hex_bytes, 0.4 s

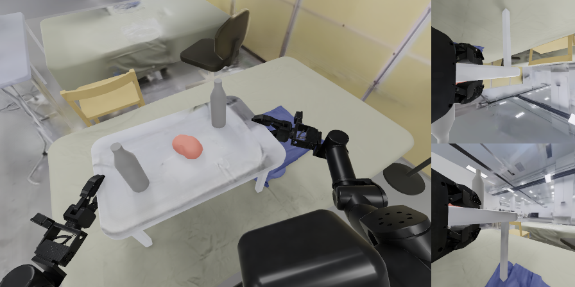R 166 674 636, -93 4 38, 4 100 0, 41. L -408 681 355, 27 3 96, 2 -100 3, 42. Camera 999, 0 79 61, 100 0 0

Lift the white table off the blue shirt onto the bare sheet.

7E775A7DF7DA80982EFFF7EB8CA7E684A80B7E4FFF
